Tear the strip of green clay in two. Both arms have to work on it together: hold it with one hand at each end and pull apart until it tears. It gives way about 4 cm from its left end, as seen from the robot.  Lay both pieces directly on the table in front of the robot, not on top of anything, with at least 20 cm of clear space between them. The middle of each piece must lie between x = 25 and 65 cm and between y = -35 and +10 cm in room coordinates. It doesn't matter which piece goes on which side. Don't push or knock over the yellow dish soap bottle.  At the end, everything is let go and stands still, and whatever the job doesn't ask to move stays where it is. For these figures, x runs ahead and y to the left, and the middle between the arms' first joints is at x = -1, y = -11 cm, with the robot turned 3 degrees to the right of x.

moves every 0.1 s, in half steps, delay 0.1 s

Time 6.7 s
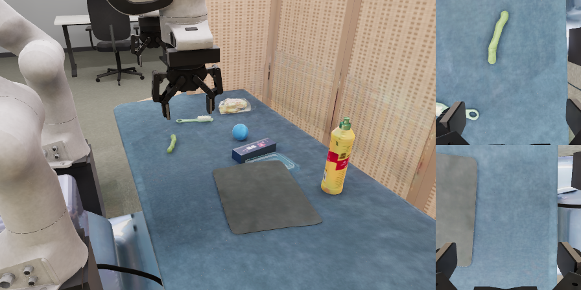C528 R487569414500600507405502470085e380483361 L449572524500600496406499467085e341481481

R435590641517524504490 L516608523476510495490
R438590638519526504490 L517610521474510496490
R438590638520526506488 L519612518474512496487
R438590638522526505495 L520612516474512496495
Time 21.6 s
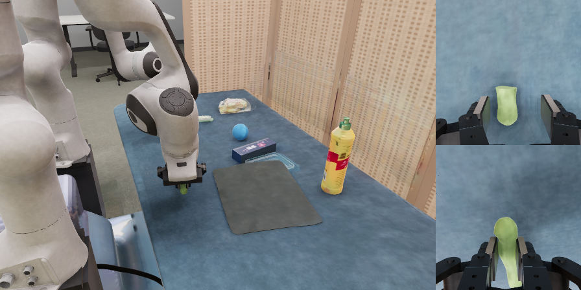C528 R479632435494591541401501484016e432478390 L458635520508597478406500465044e401480498

R501538498 L502520508
R507530504 L504518509
R514520507 L504516509
R516514508 L506516509
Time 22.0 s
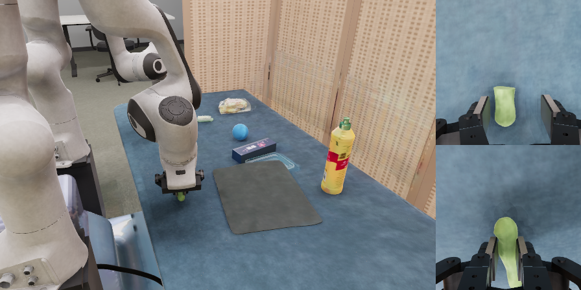C528 R477635433492591540402500482016e435479392 L458636519508597478407500464044e402480498

R516512508 L506516509
R514510509 L504514509
R514510507 L506512507
R512510505 L506506507
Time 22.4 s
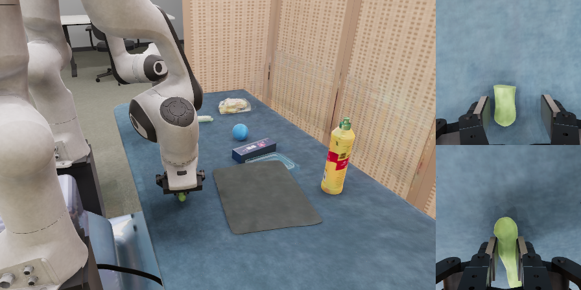C528 R478636433492591541402500481016e436479392 L458638520508598480407500463044e403481498

R509508502 L505502505
R504506501 L503498503
hold
hold
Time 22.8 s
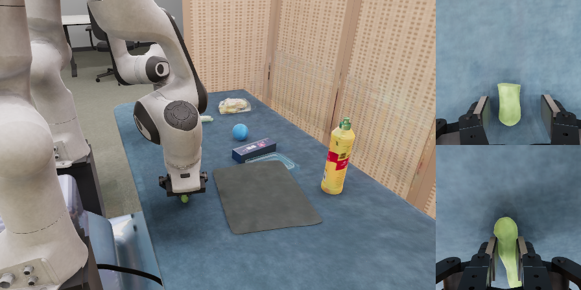C528 R479637434492591542402500481016e438480394 L459638521508598480407500464044e405482498

R496498501
R496496501
R496496501
R496496501
R496496501
R496496501
R496496501
R496496501
R496496501
R496496501
R498496500
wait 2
L497500497
R497500497 L497500497
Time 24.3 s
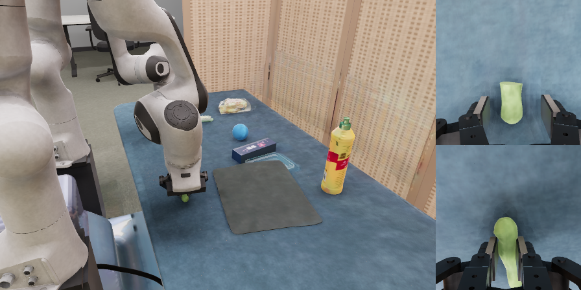C528 R479637434492590542402501481016e438480394 L459638521508598481407501464044e405482498

R497500497 L497500497
hold
hold
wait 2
R500500500500502500526 L506500501
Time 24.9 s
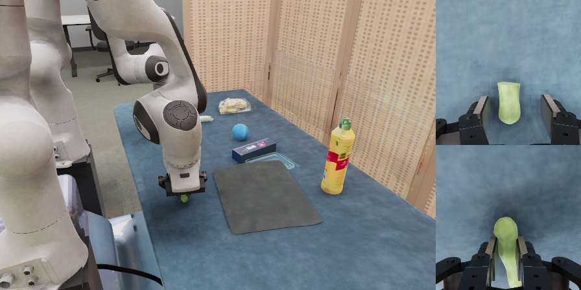C528 R479637434492591542402501481016e437480393 L459638521508598480407500464044e404481498

R500500500500502500526 L511500504
R500500500500502500526 L513500503
R500500500500502500517 L513500503500500500491
R500502500500502500509 L513502503500500500491
